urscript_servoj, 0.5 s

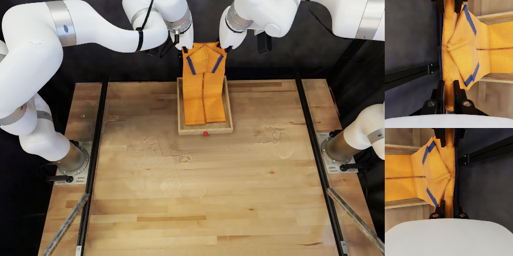R joints 11 3 -39 76 -14 55 156, 319 -59 304, 36 17 -92, 93 -2 36, 12. L joints 21 3 8 76 15 54 206, 323 58 303, 35 -18 -92, -93 2 -36, 12. Camera -327 70 964, 43 -2 -90, -4 -100 0
servoj([0.1842, 0.0573, -0.6757, 1.3315, -0.2394, 0.9553, 2.7241]) # right
rq_move(222) # right
servoj([0.3690, 0.0508, 0.1400, 1.3332, 0.2569, 0.9447, 3.5922]) # left
rq_move(222) # left

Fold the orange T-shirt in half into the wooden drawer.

servoj([0.1796, 0.0670, -0.6761, 1.2509, -0.2759, 0.8567, 2.7416]) # right
rq_move(255) # right
servoj([0.3675, 0.0604, 0.1425, 1.2555, 0.3049, 0.8560, 3.5330]) # left
rq_move(255) # left
